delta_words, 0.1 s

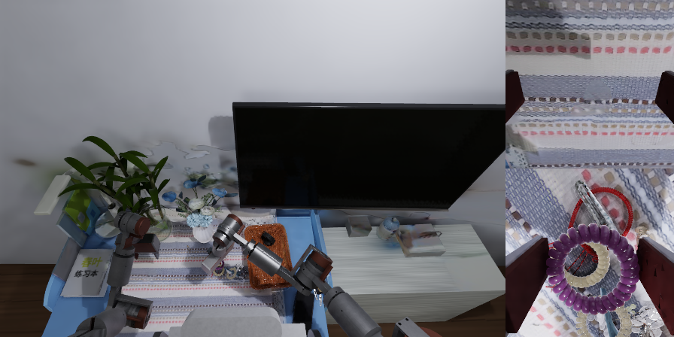R -173 1167 484, -16 98 13, 61 0 79, 52. L -481 1136 503, 0 100 -1, 100 0 0, 84. Camera 1222, -1 75 67, 100 1 0

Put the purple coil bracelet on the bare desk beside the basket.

R right 28 up 38 away 9 ccw 5 close 4 L right 0
